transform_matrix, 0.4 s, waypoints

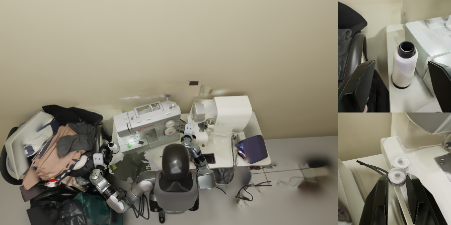R 355 -88 128, 89 -17 -42, -18 -98 0, 18. L 172 411 139, 94 -4 -33, -3 -100 2, 60. Camera -132 46 1182, 49 0 -87, 3 -100 2
right matrix: 0.417 -0.183 0.890 0.355 -0.079 -0.983 -0.165 -0.088 0.906 -0.001 -0.424 0.128; gripper: 0.018
left matrix: 0.332 -0.032 0.943 0.172 0.004 -0.999 -0.035 0.411 0.943 0.016 -0.332 0.139; gripper: 0.060

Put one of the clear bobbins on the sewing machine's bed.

right matrix: 0.410 -0.194 0.891 0.354 -0.078 -0.981 -0.177 -0.090 0.909 0.003 -0.418 0.130; gripper: 0.010
left matrix: 0.333 -0.033 0.942 0.172 0.004 -0.999 -0.036 0.411 0.943 0.016 -0.333 0.139; gripper: 0.061
